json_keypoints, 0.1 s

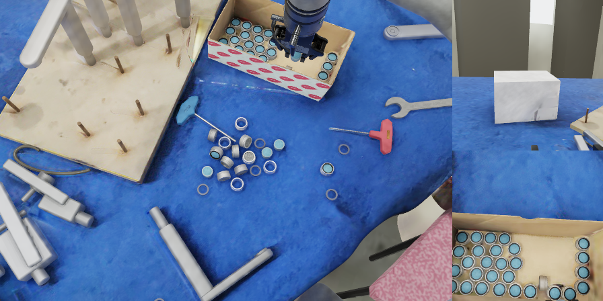R 431 -359 113, 11 -24 -97, -91 -42 0, 21. L 425 333 203, 93 -25 -27, -25 -97 4, 63. Camera 216 35 742, 26 -26 -93, -71 -70 0
{"right": {"points": [417.8, -330.3, 229.0, 449.3, -350.2, 113.1, 411.9, -367.3, 113.1]}, "left": {"points": [313.3, 363.7, 235.4, 414.3, 293.3, 204.9, 435.3, 373.3, 201.6]}}

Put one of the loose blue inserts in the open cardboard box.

{"right": {"points": [420.7, -339.4, 230.6, 443.2, -364.8, 115.0, 425.0, -373.0, 115.0]}}
